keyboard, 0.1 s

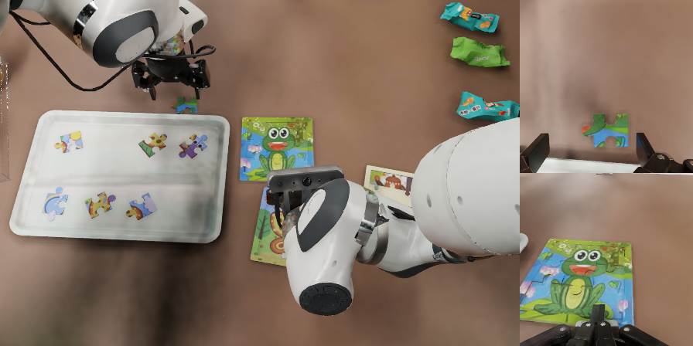R 59 842 383, -5 62 78, 100 0 7, 0. L -188 827 567, -2 100 1, 100 2 3, 88. Camera 861, -1 91 42, 100 1 0

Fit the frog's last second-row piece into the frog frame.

L> f1
